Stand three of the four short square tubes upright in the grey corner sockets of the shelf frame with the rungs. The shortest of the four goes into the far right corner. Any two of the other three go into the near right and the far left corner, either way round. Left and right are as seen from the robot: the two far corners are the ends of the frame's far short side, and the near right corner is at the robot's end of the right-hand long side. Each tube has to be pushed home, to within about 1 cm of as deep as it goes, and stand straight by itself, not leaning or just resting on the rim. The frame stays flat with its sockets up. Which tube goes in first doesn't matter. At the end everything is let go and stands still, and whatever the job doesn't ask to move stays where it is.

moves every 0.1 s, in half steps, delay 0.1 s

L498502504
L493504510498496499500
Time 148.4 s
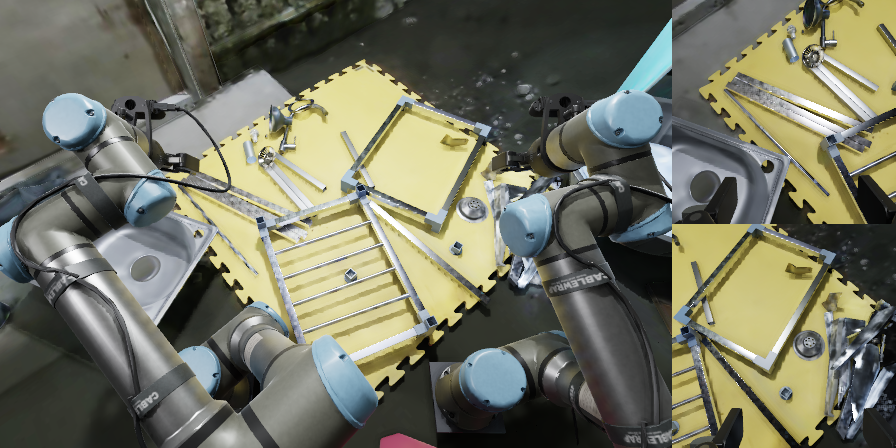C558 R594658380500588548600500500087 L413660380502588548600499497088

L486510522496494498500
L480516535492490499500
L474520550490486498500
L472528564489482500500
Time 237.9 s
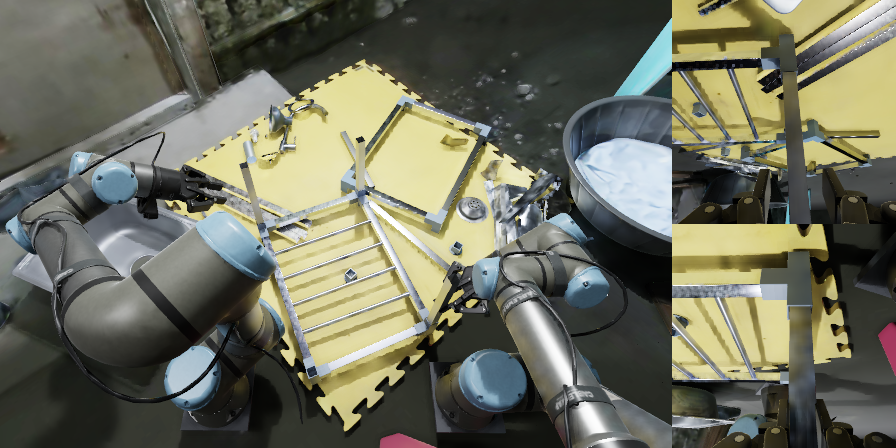C558 R558718328429564471538501407021 L426703397571564528464499593042

R501506498
R501506498
R500506500
R500508500
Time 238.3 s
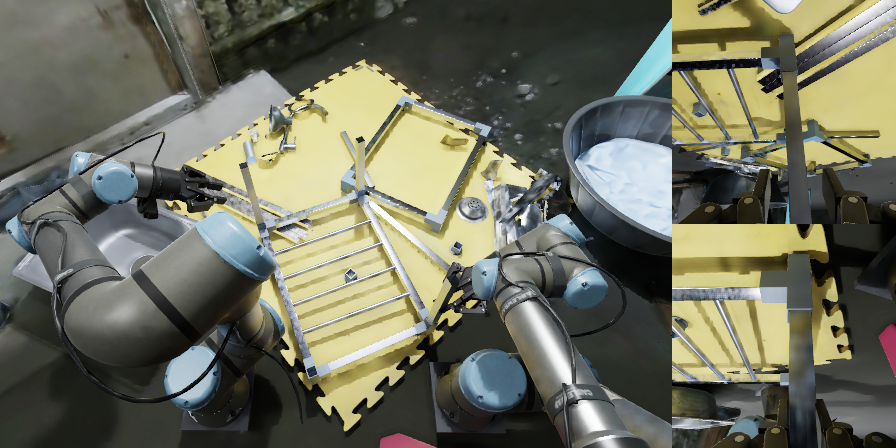C558 R558719328429564471538501407021 L426703397571564528464499593042

R500504500
R501504498
R501504498
R500504500
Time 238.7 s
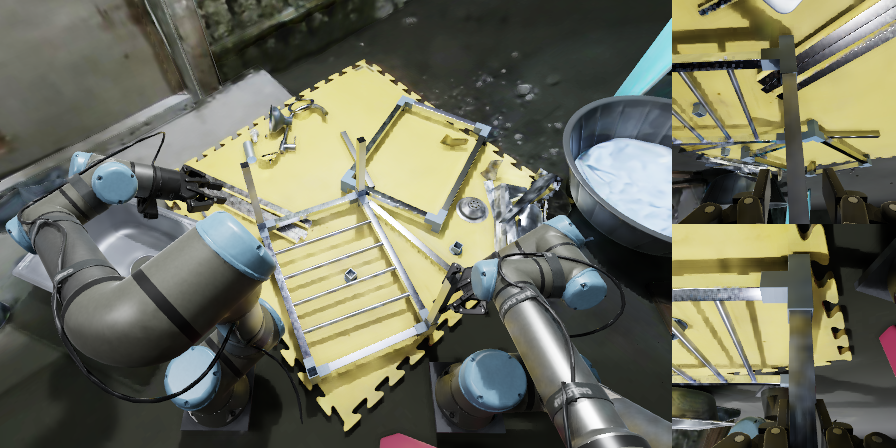C558 R558720328429564471538501407021 L426703397571564528464499593042

R500506500
R500506500
R501506498
R500500500
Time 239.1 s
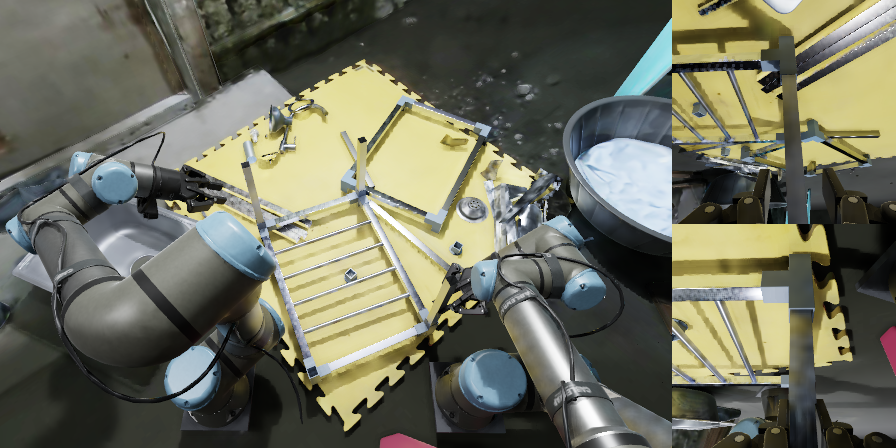C558 R558721328428564472538501407021 L426703397571564528464499593042

hold
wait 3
R500500500500500500521
R500500500500500500521
R500500500500500500521
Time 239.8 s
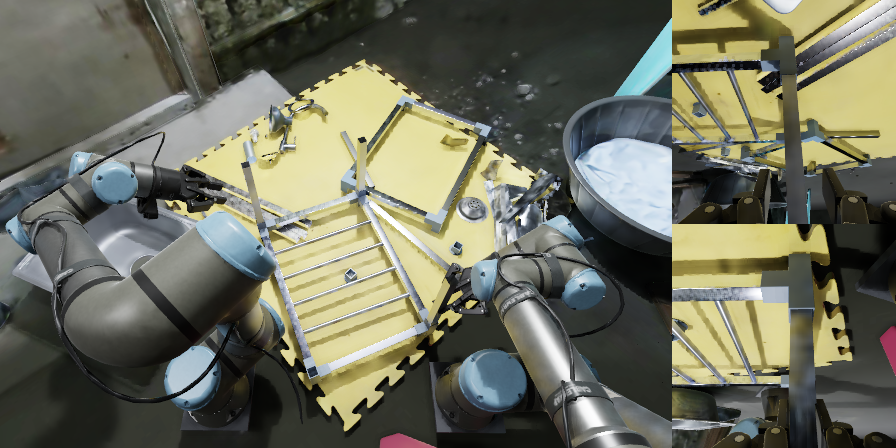C558 R558721328429564471538501407029 L426703397571564528464499593042

R500500500500500500513
hold
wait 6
R520482509
R541464516
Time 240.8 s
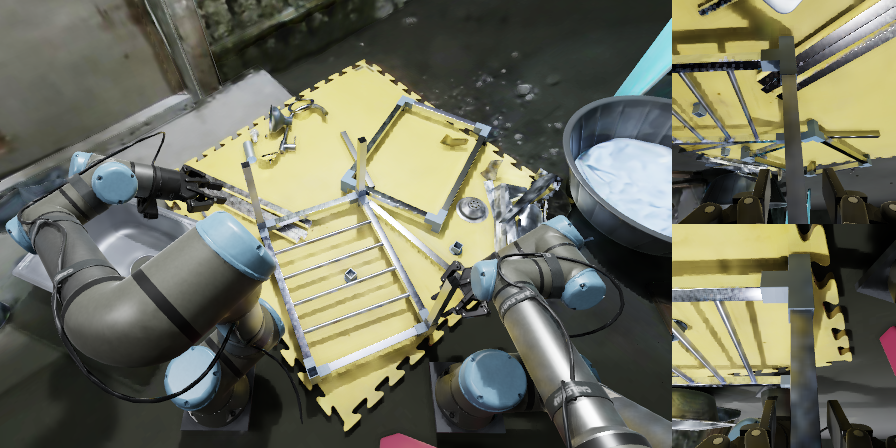C558 R559720328429564471538500407041 L426703397571564528464499593042

R559440524
R559430524
R561418525
R561414525
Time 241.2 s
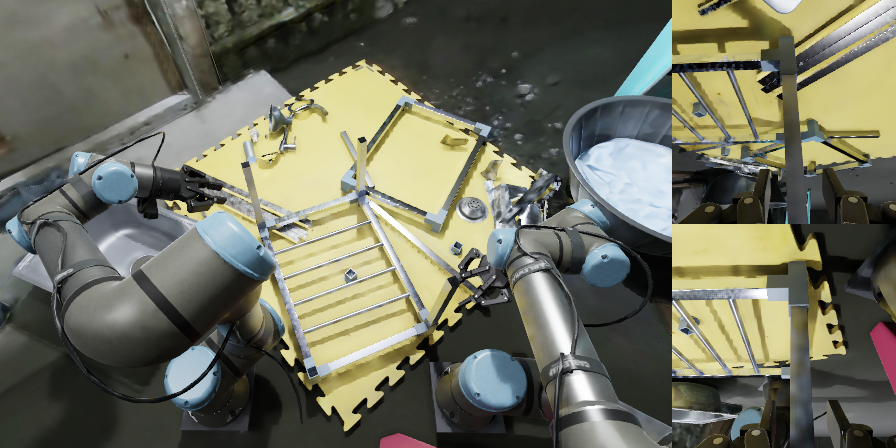C558 R568710332429564471538500407041 L426703397571564528464499593042

R539444515
R517476505
hold
hold
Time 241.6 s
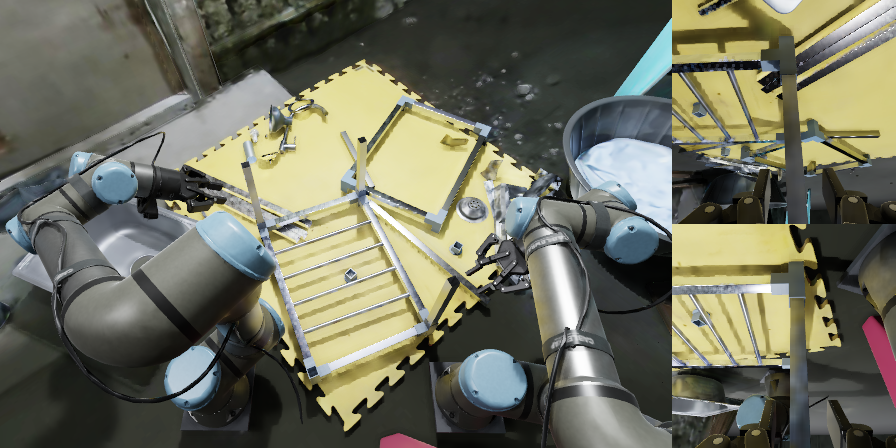C558 R574701334429564471538500407041 L426703397571564528464499593042

hold
hold
hold
hold
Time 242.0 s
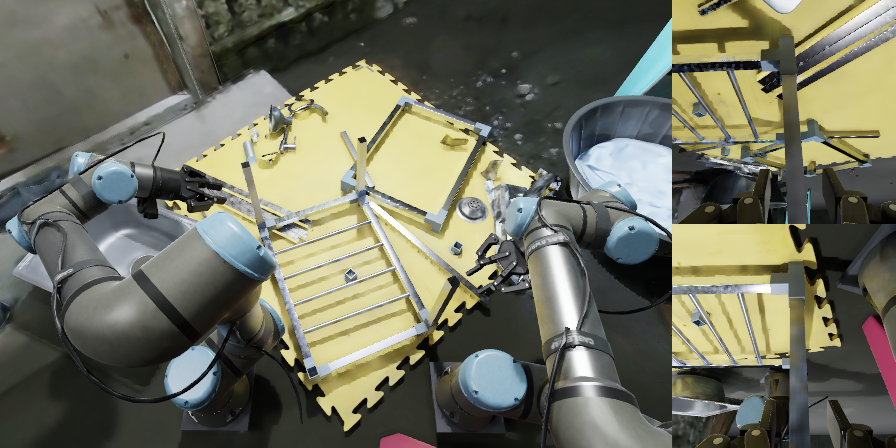C558 R574701334429564471538501407041 L426703397571564528464499593042

hold
hold
hold
hold
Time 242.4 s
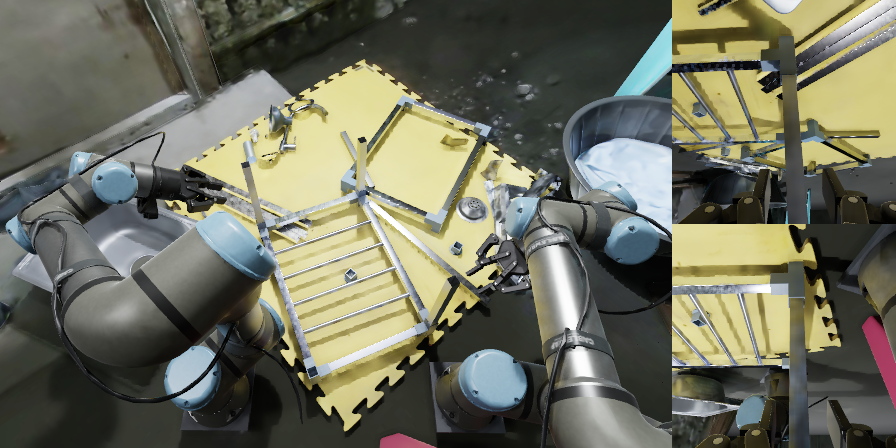C558 R574700334429564471538501407041 L426703397571564528464499593042

hold
hold
hold
hold
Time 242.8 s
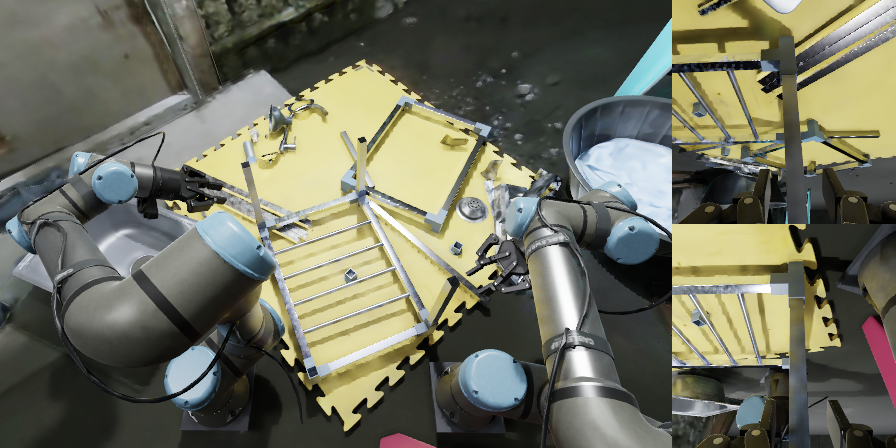C558 R574700334429564471538501407041 L426703397571564528464499593042

done
